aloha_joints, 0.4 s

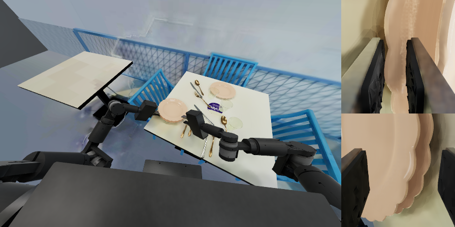R joints 145 -70 -4 110 8 -58 -24, 489 -52 60, 59 52 -62, -46 -41 -79, 36. L joints -101 -93 114 -103 -33 74 -53, 542 130 21, 32 -70 -64, 27 -58 77, 11. Torso joints 503. Base. Head 6 54. Camera 152 8 609, 56 6 -82, 10 -99 0
[-1.768, -1.615, 1.998, -1.802, -0.582, 1.292, -0.924, 0.12, 2.537, -1.230, -0.072, 1.914, 0.138, -1.010, -0.426, 0.42, 0.503, 0.000, 0.000, 0.000, 0.100, 0.950]

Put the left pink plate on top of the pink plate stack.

[-1.768, -1.615, 1.998, -1.802, -0.582, 1.291, -0.924, 0.00, 2.628, -1.147, 0.090, 2.025, 0.367, -1.070, -0.586, 0.41, 0.503, 0.000, 0.000, 0.000, 0.100, 0.947]
